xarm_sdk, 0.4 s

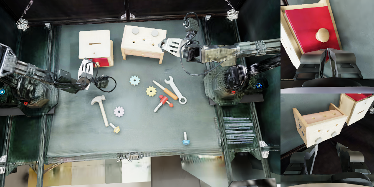R 122 -153 237, 58 47 -67, -3 83 56, 43. L 132 198 62, 73 -13 -67, -61 31 -73, 0. Camera -308 -23 995, 29 -2 -96, -6 -100 0
right.set_servo_cartesian([122.3, -153.1, 236.6, 140.3, 29.7, 159.5])
right.set_gripper_position(577)
left.set_servo_cartesian([132.4, 197.9, 62.2, -132.7, 8.2, -107.7])
left.set_gripper_position(0)

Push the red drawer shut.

right.set_servo_cartesian([123.5, -153.2, 222.6, 142.7, 30.5, 160.3])
right.set_gripper_position(578)
left.set_servo_cartesian([147.1, 202.4, 58.8, -132.5, 9.2, -108.2])
